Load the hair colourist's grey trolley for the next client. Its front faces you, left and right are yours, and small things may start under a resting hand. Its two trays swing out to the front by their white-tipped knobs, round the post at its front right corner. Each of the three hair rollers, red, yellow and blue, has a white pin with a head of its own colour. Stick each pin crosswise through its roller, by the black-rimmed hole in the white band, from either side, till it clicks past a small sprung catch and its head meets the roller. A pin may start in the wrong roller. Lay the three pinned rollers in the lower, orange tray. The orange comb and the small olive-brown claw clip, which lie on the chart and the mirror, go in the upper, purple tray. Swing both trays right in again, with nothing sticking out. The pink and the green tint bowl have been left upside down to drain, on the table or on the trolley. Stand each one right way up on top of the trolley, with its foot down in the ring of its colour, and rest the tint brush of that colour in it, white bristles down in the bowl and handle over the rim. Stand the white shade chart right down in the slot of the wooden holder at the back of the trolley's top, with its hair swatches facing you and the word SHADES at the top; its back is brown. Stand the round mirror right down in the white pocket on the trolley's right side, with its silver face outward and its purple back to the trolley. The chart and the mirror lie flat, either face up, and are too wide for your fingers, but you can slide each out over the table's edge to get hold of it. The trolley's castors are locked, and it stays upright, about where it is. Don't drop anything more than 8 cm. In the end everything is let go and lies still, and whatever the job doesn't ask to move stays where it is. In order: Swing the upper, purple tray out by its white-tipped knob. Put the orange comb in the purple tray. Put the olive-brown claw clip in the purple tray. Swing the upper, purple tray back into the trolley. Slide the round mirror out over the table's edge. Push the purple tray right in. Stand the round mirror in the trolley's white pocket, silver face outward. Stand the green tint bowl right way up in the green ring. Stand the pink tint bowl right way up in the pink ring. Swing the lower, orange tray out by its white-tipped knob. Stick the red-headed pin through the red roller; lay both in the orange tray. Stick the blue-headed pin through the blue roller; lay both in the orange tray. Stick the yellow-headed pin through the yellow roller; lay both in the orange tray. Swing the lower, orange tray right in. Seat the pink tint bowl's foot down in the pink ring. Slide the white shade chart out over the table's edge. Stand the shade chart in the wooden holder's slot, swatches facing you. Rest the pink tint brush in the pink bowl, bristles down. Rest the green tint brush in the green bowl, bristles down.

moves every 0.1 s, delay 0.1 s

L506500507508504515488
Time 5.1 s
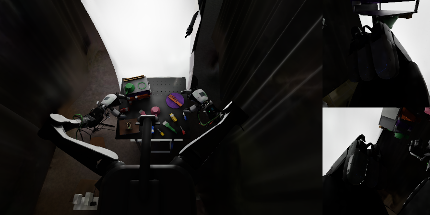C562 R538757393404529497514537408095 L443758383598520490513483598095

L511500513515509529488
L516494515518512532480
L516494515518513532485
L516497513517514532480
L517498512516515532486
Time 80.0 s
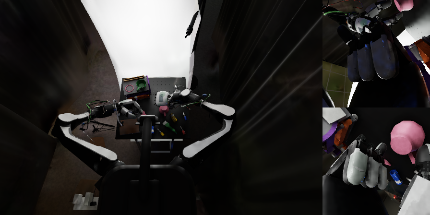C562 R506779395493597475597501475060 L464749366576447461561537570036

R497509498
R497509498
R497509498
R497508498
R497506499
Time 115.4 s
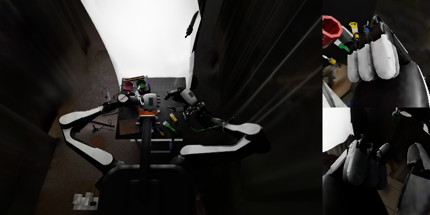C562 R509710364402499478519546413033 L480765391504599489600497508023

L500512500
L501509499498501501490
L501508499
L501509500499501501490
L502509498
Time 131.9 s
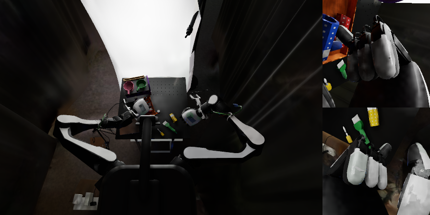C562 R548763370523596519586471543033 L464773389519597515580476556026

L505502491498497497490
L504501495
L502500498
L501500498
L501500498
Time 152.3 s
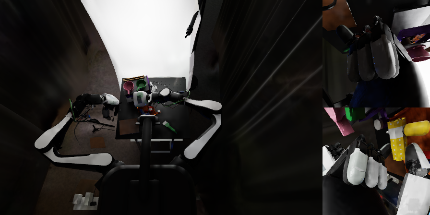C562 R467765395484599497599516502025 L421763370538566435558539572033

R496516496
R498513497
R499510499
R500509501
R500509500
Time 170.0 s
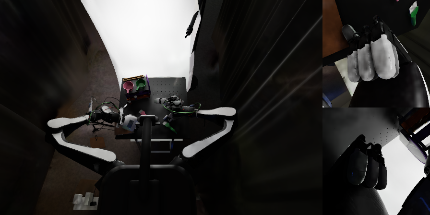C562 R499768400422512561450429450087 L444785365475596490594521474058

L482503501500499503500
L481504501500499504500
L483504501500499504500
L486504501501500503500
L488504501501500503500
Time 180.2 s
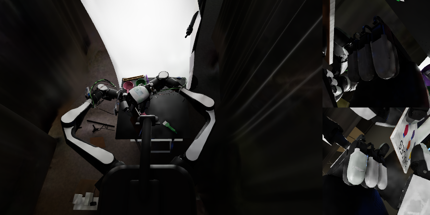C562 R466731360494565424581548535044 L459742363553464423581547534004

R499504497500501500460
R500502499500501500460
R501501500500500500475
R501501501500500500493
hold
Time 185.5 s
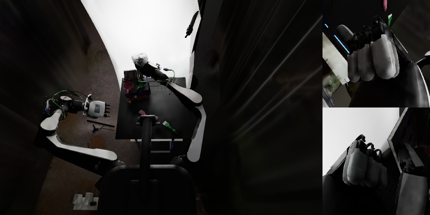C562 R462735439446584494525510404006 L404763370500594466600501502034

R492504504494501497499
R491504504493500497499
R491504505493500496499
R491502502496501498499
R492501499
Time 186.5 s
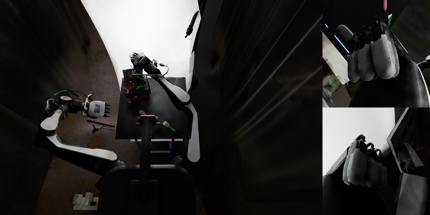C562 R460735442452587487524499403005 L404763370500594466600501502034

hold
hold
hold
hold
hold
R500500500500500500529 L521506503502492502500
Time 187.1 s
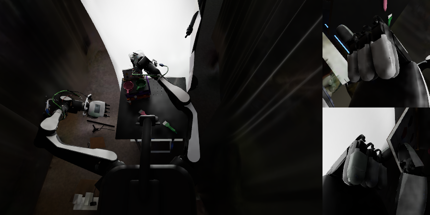C562 R459736442452587488524499403005 L404763370500594466600501502034

R500500500500500500529 L541512505505484505500
R508481499501498500520 L555512505507482504500
R517461498502497499513 L558511503506482504500
R528470487509489498509 L557511503505482504500
R527485486510489499507 L536506503504489502500
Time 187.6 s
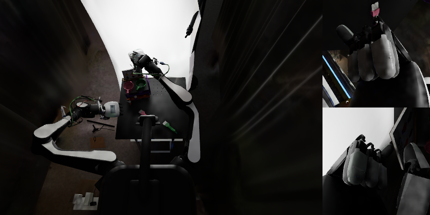C562 R461725440454588489533506406022 L425769373500596474594508532034

R540505474514483497506 L538507502503490501500
R551516463519480495506 L549506504503487502496
R559516456523479497505 L562504506504485502500
R562515453522481497506 L567506503504488500500
R563514450521482497505 L562509504505488501500
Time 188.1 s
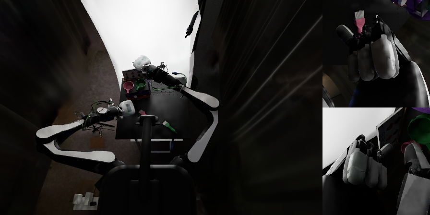C562 R475730422460591502563529428024 L446772376502598479584510554034

R563518448520482495506 L555516503504487501500
R562523446518482493506 L553521503503486500500
R557529448512483491506 L555518504506487499500
R554532454511483487505 L557516502506486497500
R547531458511480485506 L540509499504493498500
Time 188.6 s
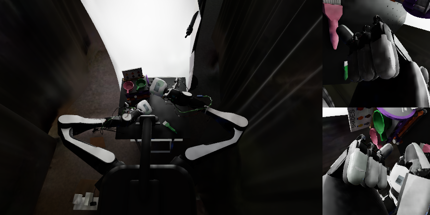C562 R498742397467593516587536466025 L469779380507599488566504575034

R541530456505479486505 L520505498
R535531457503475484506 L507502499
R532533459502472483506 L499501502
R527535461500468484506
R523537462497466484505
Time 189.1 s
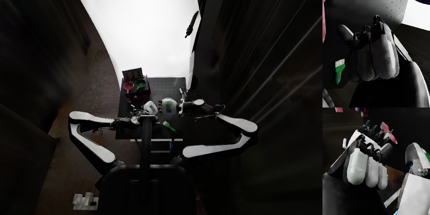C562 R512758376485598510598514512027 L474780379508599489565503576034

R517539465495465485505
R510539467493463487505
R504539470490462488505
R500539472489462488505
R495525484493476493500
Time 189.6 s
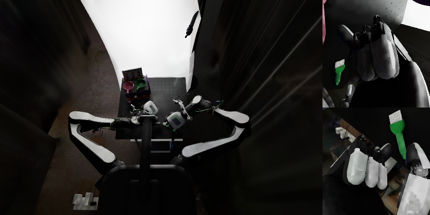C562 R521776361508600496575497566027 L474780379508599489565503576034

R492510493498490498500
R494502499
R498500501
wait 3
L502508501
L503515502
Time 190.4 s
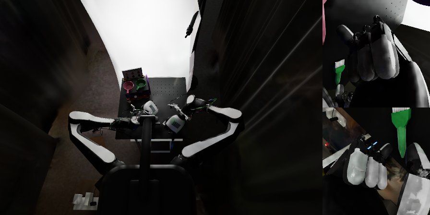C562 R519780358511599494569497573027 L474781380508599490565502576034

L503518502
L504516500
L504512500
L504509500
L503508500
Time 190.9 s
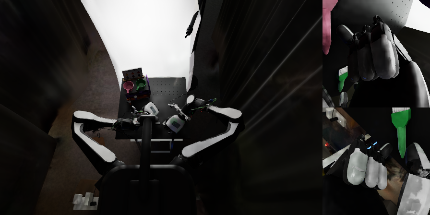C562 R519780358511599494569497573027 L475787381508599490565503576034

L502507500
L502507500500500500490
L501508499500500500490
L500508499499500500494
L500508499499500501474
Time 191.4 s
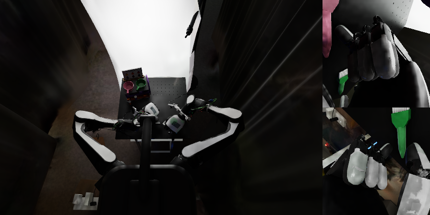C562 R519780358511599494569497573027 L475789381508599491564501577027

L500507499499500501475
L500506500499500501487
L499505499499500501491
L499504499499500500491
L499504499499500500491
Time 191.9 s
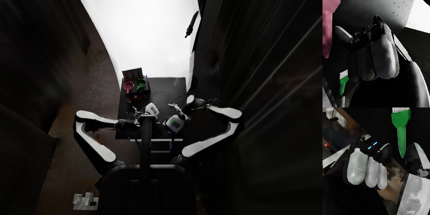C562 R519780358511599494569497573027 L475789381508599491564502577013

L499504499
L499504499
L499504499
L499504499
L499504499
L499504499
L499504499
L499504499
R500500499 L498483501
R500501499 L497462502499499501491
R501501500 L493447509498495502491
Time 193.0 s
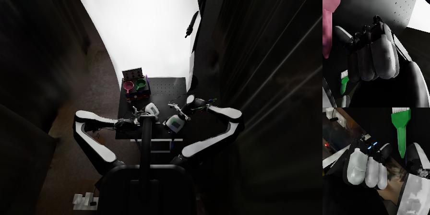C562 R519780359511599494569497572027 L474785381505599488564506577013

L492441516498494502491
L489443518496493501491
L487445518494494500491
L486447520491495498491
L485448523488496497491
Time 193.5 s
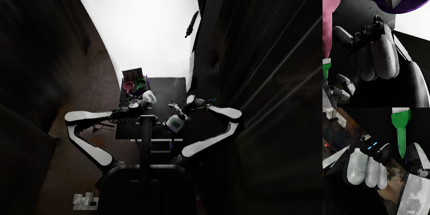C562 R519780359511599494569497572027 L470758388500598481561515578013

L480451528483498492491
L479453530479500487491
L476461533477503478491
L476467535476505472491
L475481538482505465491
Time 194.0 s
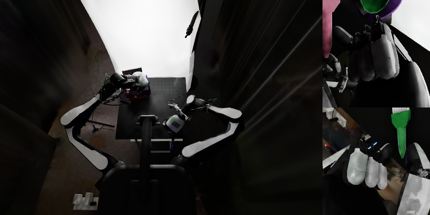C562 R519780359511599494569497572028 L458738402515587453572523566013

L474491539488506460491
L481496527493502472491
L489497515496498484491
L498498505498498495491
L504498499
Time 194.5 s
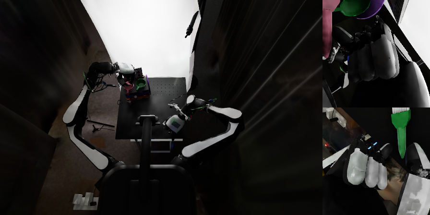C562 R519780359511599494569497572028 L449737413540572444578504562013

L505498499
L503498500
L503498500
L502498500
L502498500
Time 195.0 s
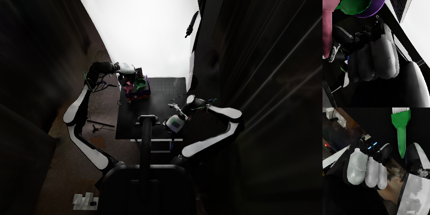C562 R519780359511599494569497572028 L450737412540572443579504561013

hold
hold
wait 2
L500508499
L501514498501501499491
L501516496
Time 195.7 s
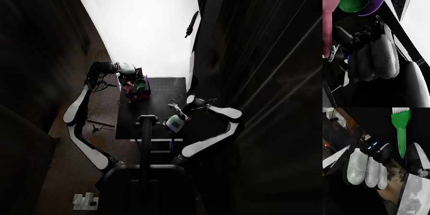C562 R519780359511599494569497572028 L452738412540572444580502560013

L499512497
L497509499
L498508500
L498509500
L498509499
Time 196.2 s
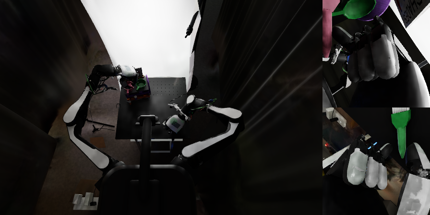C562 R519780359511599494569497572028 L452742412540572443580502560013

L498509499
L498509500
L498506500
L498503500
hold
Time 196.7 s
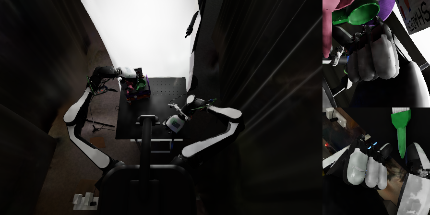C562 R519780359511599494569497572028 L452745411540572443580503559013

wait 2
R499514497 L499500500500499500521
R498528494 L499500500500499500521
R498531493 L498501500500500500511
R497519495498500499493 L498492502500500500509
R497509497499500500493 L498485504500500500507
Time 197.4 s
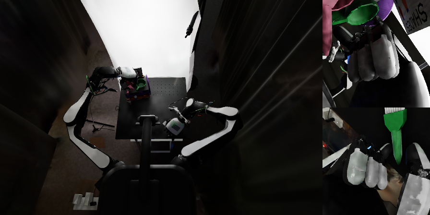C562 R520788357511599494569497572028 L452745411540572443580503560022

R497505499 L498483505500500500505
R497504500 L499485505500500500505
R497504501 L500488503
R497505501 L500490503
R496505500 L500491503
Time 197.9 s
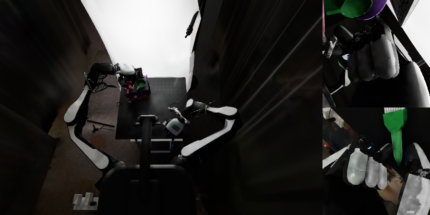C562 R519788357510599493569498572026 L450738413541572443580503560024

R496505500 L500492502
R497505500 L500492502
R497505501 L500492502
R497505501501500499476 L501495502
R496505500501500499476 L501498501
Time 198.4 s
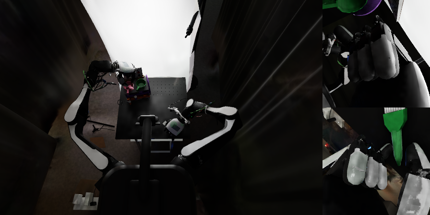C562 R519789357510599493569498572016 L450735414541572443580502560024

R497504500500500500487
R500503501501500500490
R499503500500500499490
R499503500500499499490
R499503500
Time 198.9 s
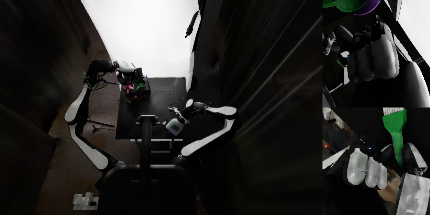C562 R519789357510599493569498572014 L450735414540572443580503560024

R499502500
R499502500
R499503500
R499503500
R499502500
R499502500
R499502500
R495481503501502500490 L483492492
R492459507502504501490 L467484484
R482448521503510504490 L454479480
R476449533503515505490 L450481480
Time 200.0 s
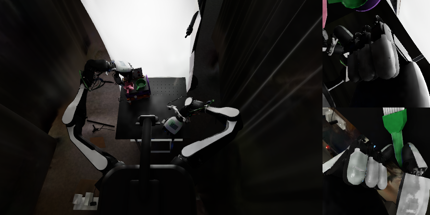C562 R515778359510599492573498568014 L441729410540572443580503560024

R470453539502517506490 L451481479
R466455540501518507490 L453481479
R464458540497518506490 L471489486
R462459540495517506490 L488497494
R459461542493517506490 L497501499
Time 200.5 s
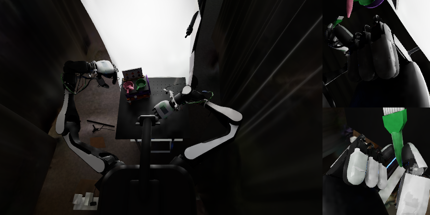C562 R500758377500599487591505541014 L425722402541572444580502560024

R457462543490518506490
R456465544487519506490
R454467545485520506490
R453470545482521505490
R451472546480522505490
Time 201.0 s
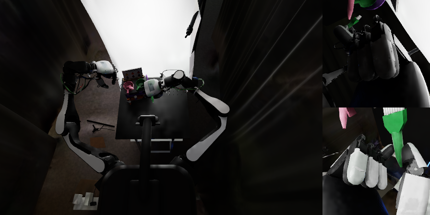C562 R482743398485592463599517500014 L425723402541572444580502560024

R449475546478524507490
R448478545477526507490
R464487527486515504490
R481494509497503502490
R492498496
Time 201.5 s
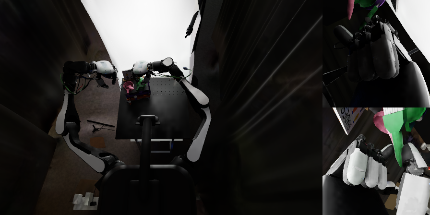C562 R465735415464577448591518464014 L425723402541572444580502560024

R498499497
hold
R502498500
R502499500
hold
hold
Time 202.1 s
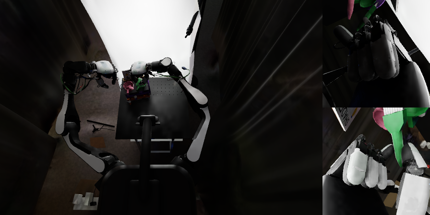C562 R464735414464576446592519465014 L425722402541572444580502560024

R501507500497501500490
R501513500495501501490
R500515500494501501490
R499511498496500500490
R497507498497500500490
R497506498497500501490
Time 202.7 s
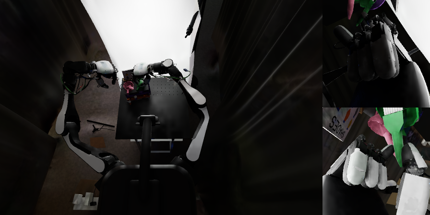C562 R466740414463572442591516462014 L425722402541572444580502560024

R497507498497500501490
R498508499497500501490
R498509499496500500490
R497508499496500500490
R496505498
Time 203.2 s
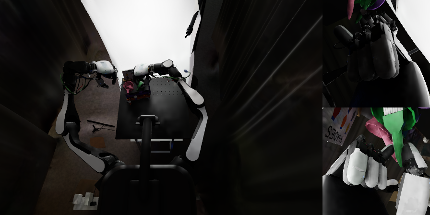C562 R465743414461569439590516460014 L425722402541572444580502560024

R497503498
R498501499
hold
hold
hold
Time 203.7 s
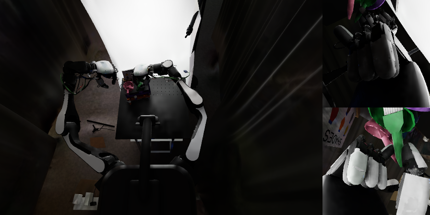C562 R465743414461568438590516460014 L425722402541572444580502560024

R499500499500500500520
R499500499500500500520
R508478504500500500514
R515457508500500500510
R522451496502500501507
R527457482502501501506
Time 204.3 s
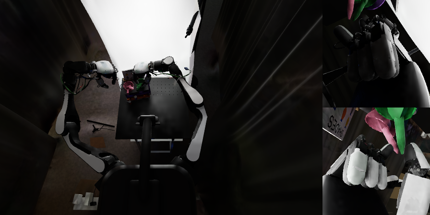C562 R468731414460567438590516460022 L425722402541572444580502560024

R530476469501500500505
R530491470502501499505
R528496473501502500505
R522497481501502500505
R518497484501502500505
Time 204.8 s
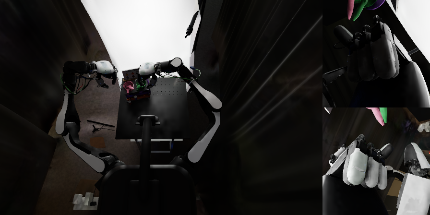C562 R478725399463568436591515462023 L425722402541572444580502560024

R515496485501502500505
R513497485500501500505
R512498488
R510498491
R508498493
